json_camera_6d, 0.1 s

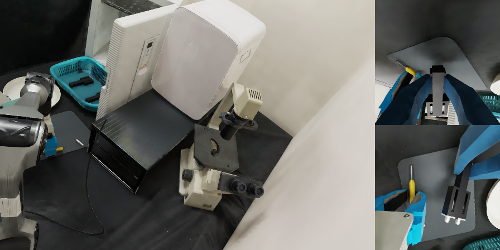R -483 85 956, -30 64 71, -45 -75 49, 23. L -581 -4 943, 38 68 63, -21 -60 77, 15. Camera 879, 35 -66 -67
{"right": {"position": [-0.483, 0.085, 0.956], "rotation": [-0.843, 0.172, -0.511, -0.448, -0.750, 0.487], "gripper": 0.023}, "left": {"position": [-0.581, -0.004, 0.943], "rotation": [-0.901, 0.426, 0.086, -0.209, -0.600, 0.772], "gripper": 0.015}}

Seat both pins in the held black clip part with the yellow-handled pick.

{"right": {"position": [-0.484, 0.088, 0.956], "rotation": [-0.840, 0.168, -0.515, -0.451, -0.744, 0.493], "gripper": 0.019}, "left": {"position": [-0.581, -0.006, 0.944], "rotation": [-0.902, 0.422, 0.090, -0.205, -0.603, 0.771], "gripper": 0.010}}
